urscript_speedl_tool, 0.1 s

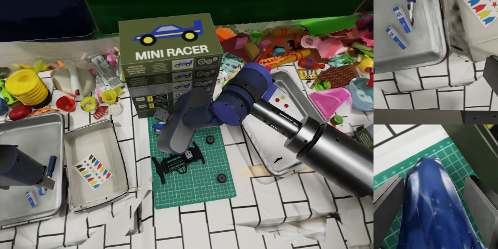R -53 578 292, -42 84 33, 40 -16 90, 47. L -337 508 109, 0 100 -1, 100 0 1, 90. Camera 623, 2 89 46, 100 -2 0

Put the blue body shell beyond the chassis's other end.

speedl(in_tool([-0.007, 0.001, 0.038, 0.00, 0.00, 0.00]), a=5) # right
rq_move(181) # right
speedl(in_tool([0.000, 0.000, 0.000, 0.00, 0.00, 0.00]), a=5) # left
rq_move(1) # left
